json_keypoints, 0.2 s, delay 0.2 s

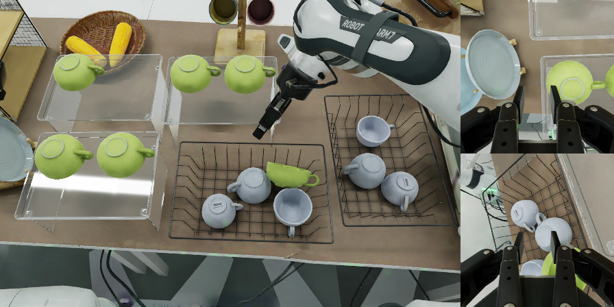R 417 -20 184, -41 48 -77, 78 -26 -57, 36. L 393 516 323, 7 5 -100, 1 -100 -5, 31. Camera -8 4 855, 47 6 -88, 6 -100 -3
{"right": {"points": [466.0, -77.8, 276.8, 395.6, -12.4, 199.8, 438.9, -27.0, 167.9]}, "left": {"points": [384.0, 509.1, 442.1, 393.3, 490.2, 321.3, 392.6, 540.8, 324.0]}}

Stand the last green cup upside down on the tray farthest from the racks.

{"right": {"points": [479.9, -181.9, 212.7, 392.8, -107.5, 167.3, 417.9, -126.9, 121.5]}, "left": {"points": [383.9, 509.0, 442.2, 393.2, 490.3, 321.4, 392.5, 540.6, 324.0]}}
